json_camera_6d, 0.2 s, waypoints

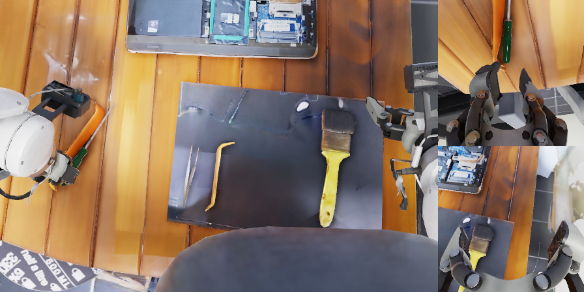R 293 -80 844, -7 -67 73, 99 -11 0, 121. L -261 44 899, 0 23 97, 91 40 -9, 25. Camera 953, 0 -23 -97
{"right": {"position": [0.293, -0.080, 0.844], "rotation": [-0.080, -0.730, -0.679, 0.994, -0.108, -0.001], "gripper": 0.121}, "left": {"position": [-0.261, 0.044, 0.899], "rotation": [0.408, -0.887, 0.215, 0.913, 0.397, -0.095], "gripper": 0.025}}

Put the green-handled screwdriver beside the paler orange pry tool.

{"right": {"position": [0.293, -0.080, 0.844], "rotation": [-0.080, -0.730, -0.679, 0.994, -0.108, -0.001], "gripper": 0.121}, "left": {"position": [-0.261, 0.042, 0.899], "rotation": [0.411, -0.887, 0.211, 0.912, 0.400, -0.096], "gripper": 0.025}}
